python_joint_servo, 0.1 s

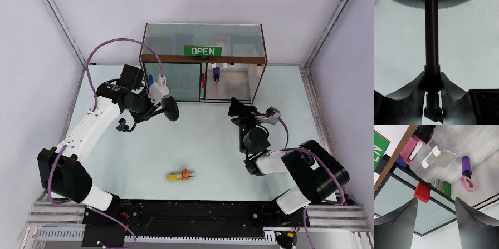R joints 32 89 21 80 34 45, 370 -160 206, 98 -4 17, 10 -63 -77, 46. L joints -20 87 81 -56 12 35, 319 178 192, 37 -34 -86, -82 -56 -13, 18. Camera -169 6 955, 51 2 -86, 2 -100 -2
right.servo_j([0.555, 1.553, 0.363, 1.389, 0.598, 0.786])
right.gripper.move(0.046)
left.servo_j([-0.347, 1.517, 1.413, -0.980, 0.202, 0.617])
left.gripper.move(0.018)

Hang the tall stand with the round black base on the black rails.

right.servo_j([0.555, 1.553, 0.363, 1.389, 0.598, 0.789])
left.servo_j([-0.384, 1.546, 1.398, -0.549, 0.572, 0.383])
left.gripper.move(0.000)
